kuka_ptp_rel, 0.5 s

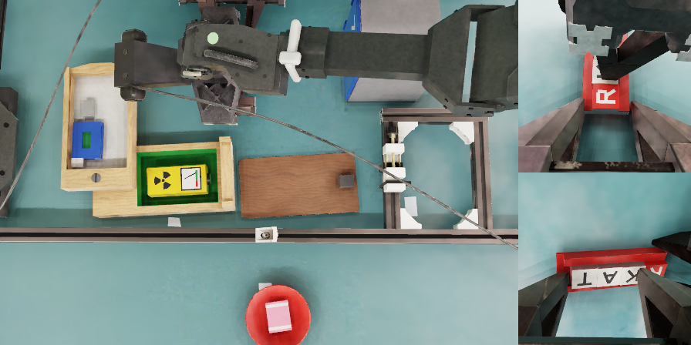R joints -8 50 -35 -11 79 -5, 121 69 24, 20 -8 -98, 98 -1 20, 50. L joints 40 52 -19 -38 96 141, 174 65 13, -79 1 -61, 1 100 0, 32. Camera -162 14 804, 18 1 -98, 1 -100 -1

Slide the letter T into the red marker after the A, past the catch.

R: PTP_REL {A1 0.07, A2 -0.80, A3 -0.88, A4 0.10, A5 1.66, A6 -0.32}
R: GRIP(49.3)
L: PTP_REL {A1 0.07, A2 0.05, A3 -0.07, A4 0.01, A5 0.19, A6 0.01}
L: GRIP(0.0)
